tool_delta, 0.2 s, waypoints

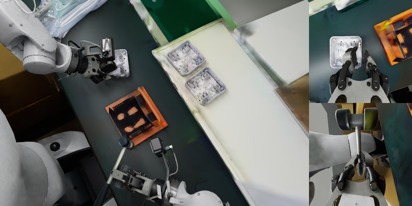R -104 637 10, -92 22 33, 20 98 -7, 10. L -147 725 344, 66 74 10, 14 1 -99, 18. Camera 767, 0 95 31, 100 0 0

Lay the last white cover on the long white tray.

R500500500500500500490 L489500511500499500501
